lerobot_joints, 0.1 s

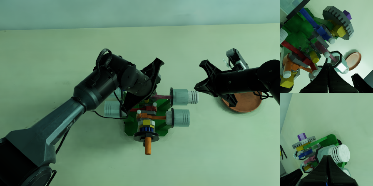R joints 3 99 -64 47 51 9, 371 -163 171, 30 59 -75, -46 -61 -65, 0. L joints -38 111 -94 -10 55 -83, 349 -17 189, 22 -36 -91, 70 -59 41, 0. Camera 18 12 855, 44 0 -90, -2 -100 -1
{"right_j1.pos": 3.3, "right_j2.pos": 98.8, "right_j3.pos": -64.3, "right_j4.pos": 47.3, "right_j5.pos": 51.3, "right_j6.pos": 9.2, "right_grip.pos": 0, "left_j1.pos": -38.0, "left_j2.pos": 110.6, "left_j3.pos": -93.5, "left_j4.pos": -10.4, "left_j5.pos": 55.4, "left_j6.pos": -82.8, "left_grip.pos": 0}

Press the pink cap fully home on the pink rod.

{"right_j1.pos": -2.0, "right_j2.pos": 101.2, "right_j3.pos": -62.5, "right_j4.pos": 53.1, "right_j5.pos": 52.9, "right_j6.pos": 4.0, "right_grip.pos": 0, "left_j1.pos": -38.3, "left_j2.pos": 110.6, "left_j3.pos": -94.8, "left_j4.pos": -6.1, "left_j5.pos": 57.6, "left_j6.pos": -80.4, "left_grip.pos": 0}
